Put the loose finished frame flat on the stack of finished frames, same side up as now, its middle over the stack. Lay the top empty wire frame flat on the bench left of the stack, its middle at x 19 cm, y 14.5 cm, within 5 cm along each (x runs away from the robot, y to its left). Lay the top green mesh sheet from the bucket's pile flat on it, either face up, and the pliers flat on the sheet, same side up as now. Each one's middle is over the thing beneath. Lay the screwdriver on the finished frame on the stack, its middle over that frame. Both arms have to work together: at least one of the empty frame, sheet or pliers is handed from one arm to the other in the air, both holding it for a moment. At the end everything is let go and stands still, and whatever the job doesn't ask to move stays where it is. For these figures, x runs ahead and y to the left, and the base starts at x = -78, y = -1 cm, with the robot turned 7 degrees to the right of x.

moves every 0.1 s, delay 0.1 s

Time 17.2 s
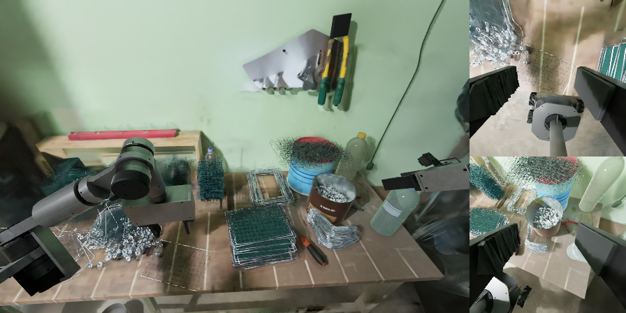C537 R607598351468575558591508540072e597486280 L456628334498599514599500513072e399589305 E500537

B516510499
B516510499
B516510499
B516510499
B516510499
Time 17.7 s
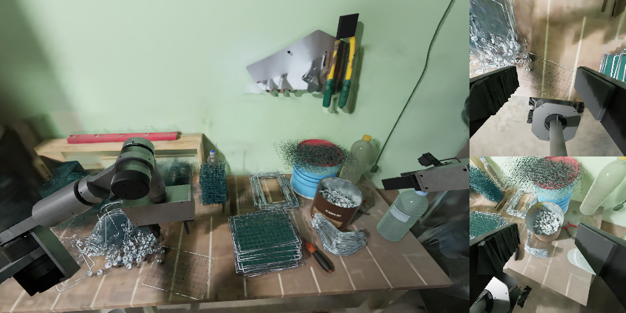C538 R609598348467575558591508541072e600486278 L458628329498599514599500514072e402589300 E500537

B516510499
B516510499
B516510500
B516510500
B516510499
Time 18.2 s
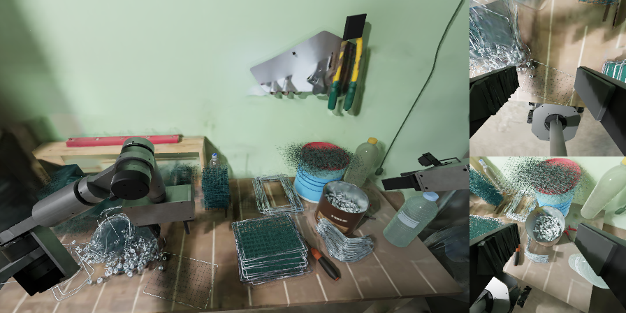C538 R608597350467575558591508541072e598486279 L457628331498599514599500514072e401589303 E500537

B516510499
B516510499
B516510499
B516510499
B516510499
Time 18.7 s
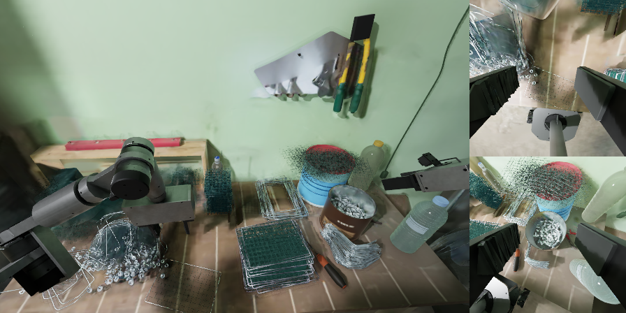C537 R609595352468575558591508540072e599483281 L458625334498599514599500513072e402586305 E500537

B516510499
B516510499
B516510499
B516510500
B512507500
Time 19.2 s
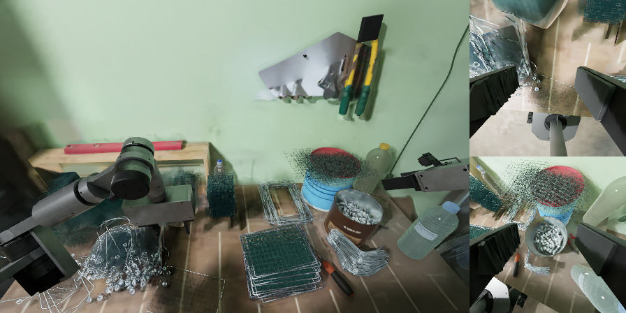C537 R608596352467575558591508541072e599485280 L457627333498599514599500514072e401588303 E500537

B508505500
hold
hold
hold
E500606
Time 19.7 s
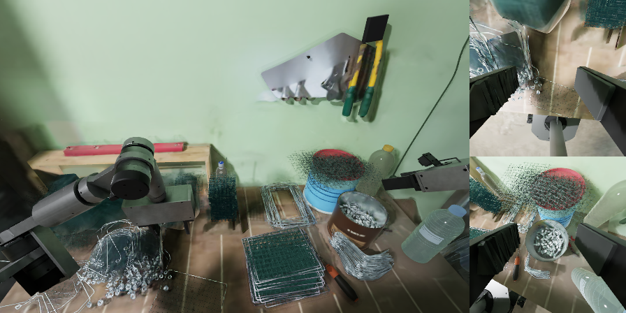C537 R608595350467575558591508541072e599483279 L457625331498599514599500514072e401586302 E500541

E500606
E500559
E500513
hold
hold
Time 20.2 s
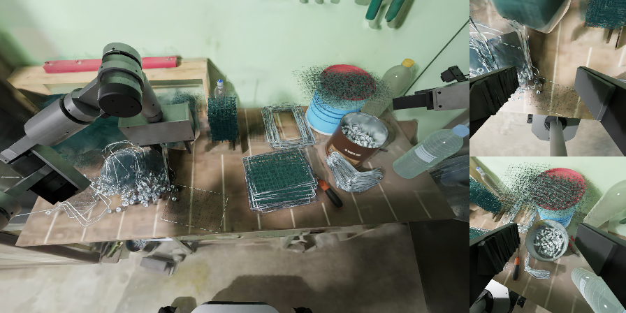C559 R609591346468575558591508540072e599480275 L458622329498599514599500513072e403583300 E500558

L504492496501502500460
L507485493501503500460
L520499483504506500470
L531514473506510501483
L536525467505512502500
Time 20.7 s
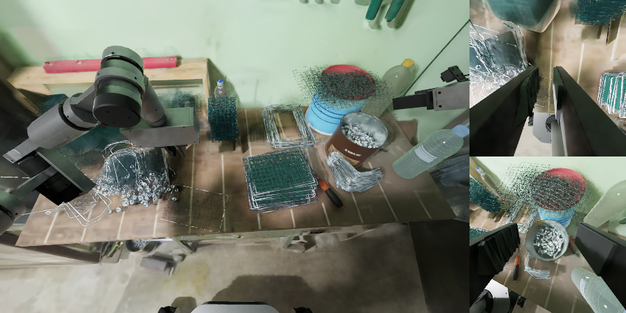C559 R609591346468575558591508540072e599480275 L466621322499598519600500504015e408584298 E500558

L539531465505511502500
L538534464506510502500
L537535465506510502500
L536538465505511502500
L535539466506512502500
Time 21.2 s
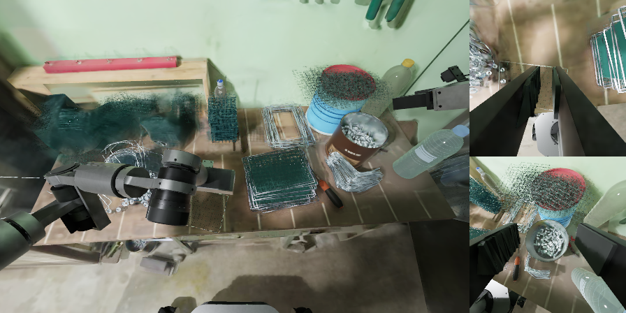C559 R609591346468575558591508540072e599480275 L487639303501595531599504484015e420594290 E500558

L524537477504508502500
L513535486502505501500
L504519494
L500505498
hold
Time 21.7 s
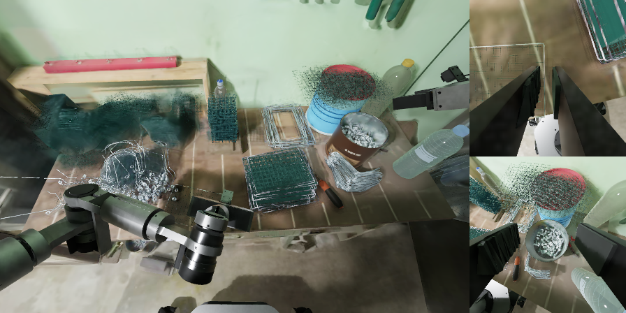C559 R609591346468575558591508540072e599480275 L494652296503594534597507475015e425600283 E500558

hold
L499508501500499500500
L497516503
L497513502
L499508500
L500505499
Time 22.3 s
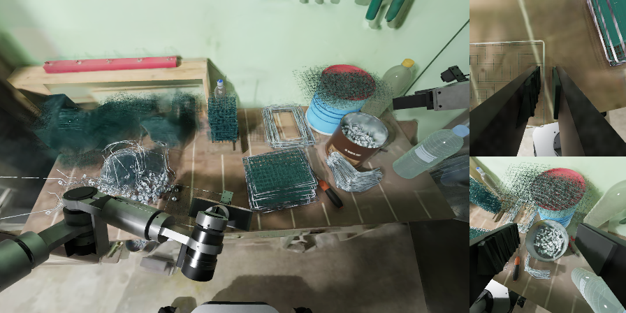C559 R609591346468575558591508540072e599480275 L494657297503594535597506476015e424601282 E500558

L500504500
L500503500500499500485
L500502499500499500485
L497503499
hold
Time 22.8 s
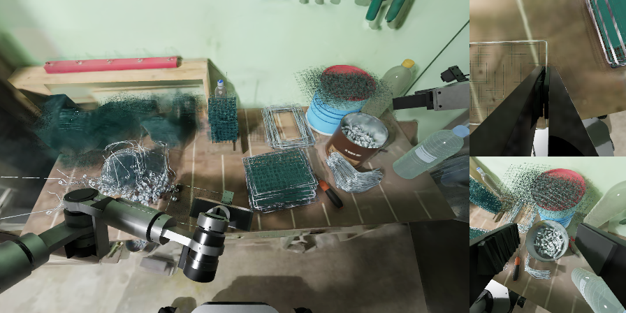C559 R609591346468575558591508540072e599480275 L494657298503593536597506476002e425601282 E500558

L499501499
hold
L509492496
L520483494
L519476496
L513472498
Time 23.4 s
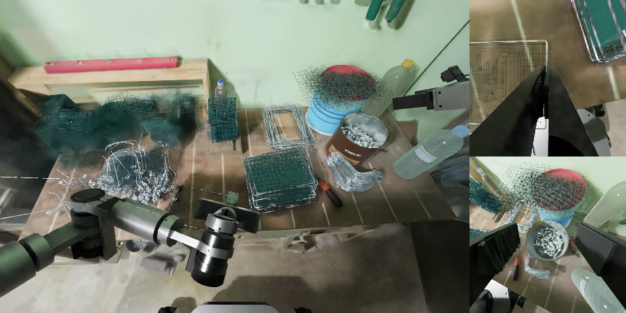C559 R609591346468575558591508540072e599480275 L499651295502594535597507477002e429600281 E500558

L508484499
L503496500
L500500500
hold
hold
R495507492499503508462 L502479500500504500499
